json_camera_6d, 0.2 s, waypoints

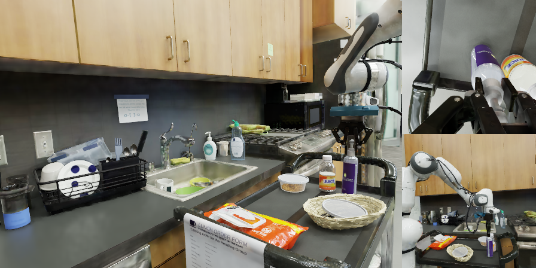R 560 66 907, 5 99 11, -81 -2 58, 27. Camera 377, -6 -99 -12
{"arm": {"position": [0.560, 0.066, 0.907], "rotation": [-0.581, 0.117, -0.805, -0.812, -0.021, 0.583], "gripper": 0.027}}

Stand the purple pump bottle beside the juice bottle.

{"arm": {"position": [0.560, 0.067, 0.919], "rotation": [-0.584, 0.126, -0.802, -0.810, -0.024, 0.586], "gripper": 0.000}}
